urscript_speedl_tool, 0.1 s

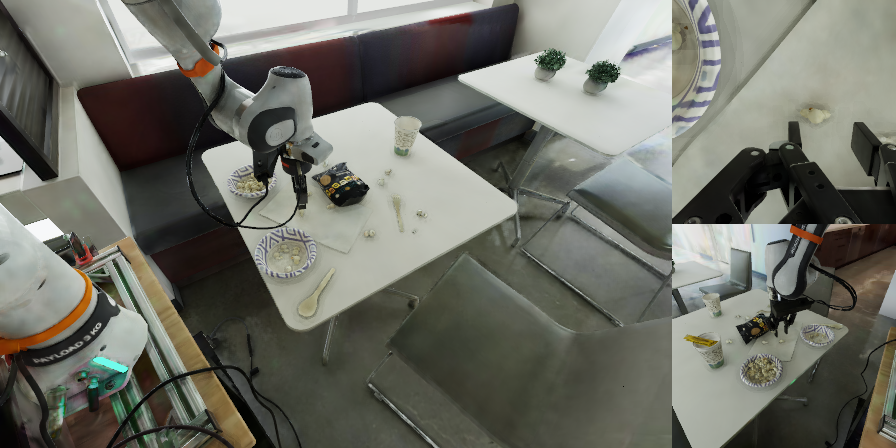R -91 590 604, 0 100 0, -21 0 98, 43. Camera 646, 1 75 66, 100 -1 0

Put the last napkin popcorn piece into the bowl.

speedl(in_tool([0.000, 0.000, 0.000, 0.00, 0.00, 0.00]), a=5)
rq_move(133)
